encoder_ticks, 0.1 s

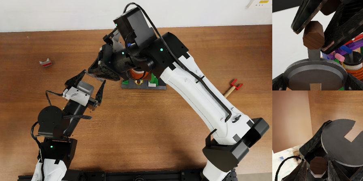R joints 38 110 120 -56 -40 58, 315 140 332, 0 83 -56, -6 -56 -83, 26. L joints -7 51 23 27 19 14, 323 156 274, 90 -43 -2, -43 -87 -23, 71. Camera 70 30 787, 37 -2 -93, -3 -100 1
2478,3301,3413,1414,1591,2710,26,1964,2633,2309,2354,2262,2213,71

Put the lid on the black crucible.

2466,3330,3455,1396,1578,2698,26,1966,2634,2311,2352,2251,2215,30
